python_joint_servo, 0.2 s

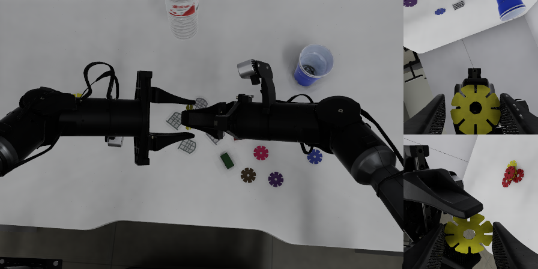R joints 17 98 -56 87 55 -54, 295 1 235, 11 93 -36, 35 -37 -86, 40. L joints -21 94 -52 -88 53 -36, 291 17 231, 16 -91 -38, 94 2 35, 47. Camera 104 -22 874, 24 2 -97, 7 -100 0
right.servo_j([0.297, 1.712, -0.979, 1.521, 0.960, -0.944])
right.gripper.move(0.040)
left.servo_j([-0.372, 1.636, -0.903, -1.538, 0.920, -0.636])
left.gripper.move(0.047)

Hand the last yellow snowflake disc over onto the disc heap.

right.servo_j([0.297, 1.711, -0.979, 1.523, 0.957, -0.944])
right.gripper.move(0.029)
left.servo_j([-0.376, 1.637, -0.917, -1.539, 0.907, -0.633])
left.gripper.move(0.034)
